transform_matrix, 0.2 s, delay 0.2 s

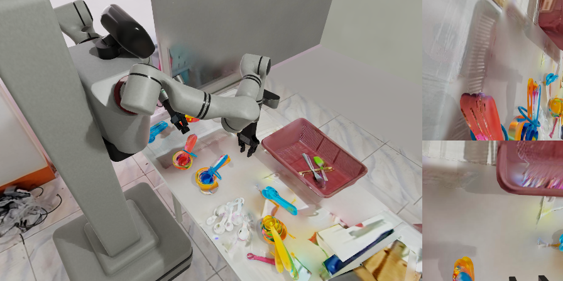R 313 -297 135, -15 -14 -98, 8 -99 13, 28. L 203 -56 116, 6 -78 -62, 17 -60 78, 21. Camera -220 -798 966, 41 55 -73, 80 -60 0
right matrix: 0.985 0.080 -0.151 0.313 0.059 -0.989 -0.137 -0.297 -0.161 0.126 -0.979 0.135; gripper: 0.028
left matrix: 0.983 0.172 0.060 0.203 0.153 -0.604 -0.782 -0.056 -0.099 0.778 -0.620 0.116; gripper: 0.021

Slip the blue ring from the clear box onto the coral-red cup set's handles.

right gripper: 0.029
left matrix: 0.984 0.168 0.064 0.202 0.155 -0.610 -0.777 -0.033 -0.091 0.775 -0.626 0.135; gripper: 0.028
